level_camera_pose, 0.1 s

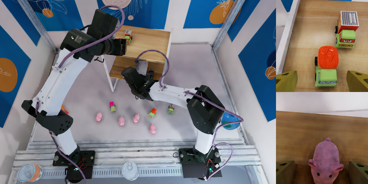R 17 670 520, 14 40 91, 99 -2 -14, 64. L -103 466 497, 14 66 73, 98 -1 -17, 57. Camera 850, -1 87 50, 100 1 0
R504667380514540591599498486064 L474617374514566573598499483057

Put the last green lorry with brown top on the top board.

R504665368515539591599499484064 L472615365512568572599500483058
